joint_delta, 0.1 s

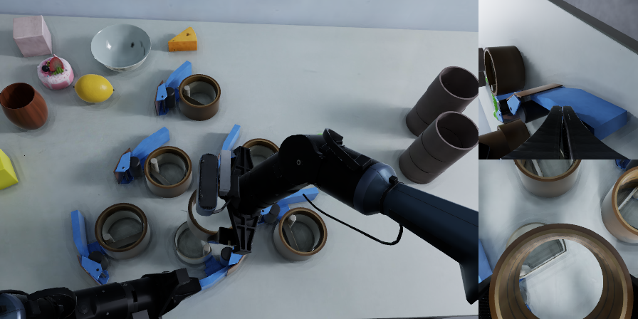R joints 39 96 -58 33 44 -71, 225 -13 109, 2 49 -87, 100 -2 1, 87. L joints -65 91 -10 6 -39 89, 115 25 50, 28 -76 -58, -20 55 -81, 1. Camera 8 5 704, 46 -8 -88, -2 -100 9

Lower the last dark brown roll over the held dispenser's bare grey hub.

R557531491536498433490 L496509508496521501501
